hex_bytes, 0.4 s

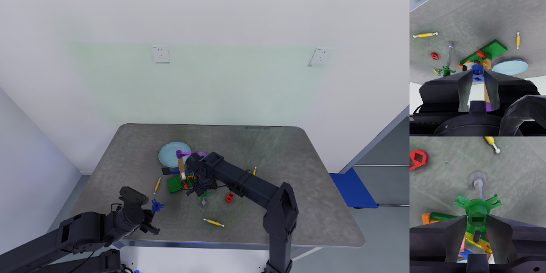R -6 705 359, -9 99 14, -84 0 -55, 22. L -195 630 231, 30 77 57, -89 1 46, 14. Camera 849, 0 71 70, 100 0 0

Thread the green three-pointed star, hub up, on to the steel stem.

8017F6802800800800FFF800800800800800800FFF
